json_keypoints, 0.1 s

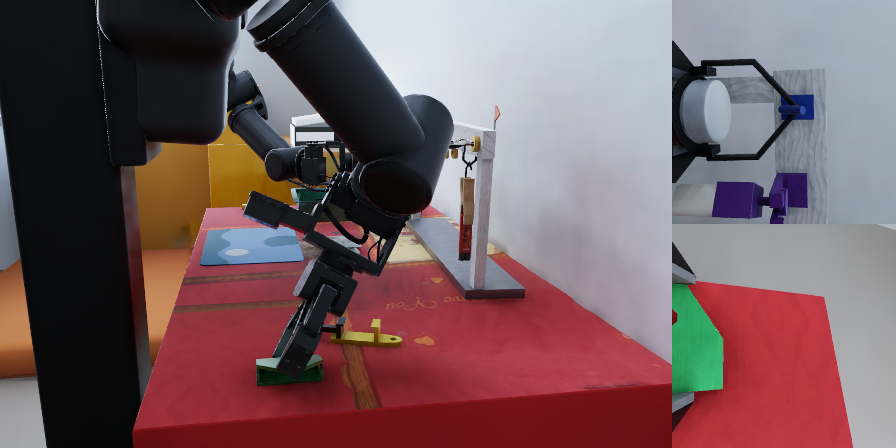R 104 -488 24, -50 -28 -82, -1 95 -31, 77. L 426 195 160, 99 -14 2, -14 -99 1, 41. Camera 73 -1070 334, 15 96 -24, 99 -15 0
{"right": {"points": [163.6, -454.4, 123.1, 104.6, -533.8, 39.6, 103.3, -441.6, 9.3]}, "left": {"points": [307.1, 212.1, 157.5, 421.6, 165.1, 160.1, 430.1, 225.5, 159.7]}}

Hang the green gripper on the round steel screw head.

{"right": {"points": [163.7, -454.4, 122.9, 104.4, -514.5, 33.1, 103.7, -460.9, 15.4]}, "left": {"points": [309.2, 212.3, 156.5, 426.7, 185.9, 158.9, 429.5, 205.7, 158.8]}}
